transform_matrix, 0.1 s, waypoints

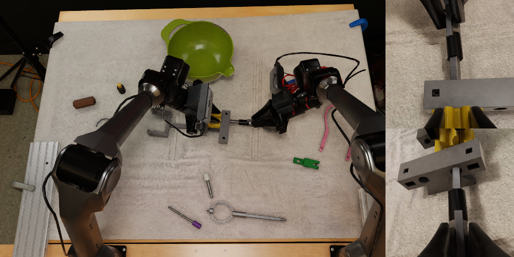R 355 -90 40, -14 82 -55, 91 -11 -40, 14. L 364 22 56, -8 -69 -71, -99 12 -1, 19. Camera -33 17 968, 37 6 -93, 0 -100 -7
right matrix: 0.387 0.911 -0.142 0.355 0.559 -0.110 0.822 -0.090 0.733 -0.398 -0.552 0.040; gripper: 0.014
left matrix: -0.089 -0.993 -0.077 0.364 -0.709 0.117 -0.695 0.022 0.699 -0.007 -0.715 0.056; gripper: 0.019

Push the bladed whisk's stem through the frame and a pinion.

right matrix: 0.379 0.916 -0.132 0.356 0.556 -0.111 0.824 -0.075 0.740 -0.385 -0.551 0.042; gripper: 0.000
left matrix: -0.096 -0.992 -0.085 0.362 -0.698 0.128 -0.705 0.018 0.710 -0.009 -0.704 0.059; gripper: 0.000
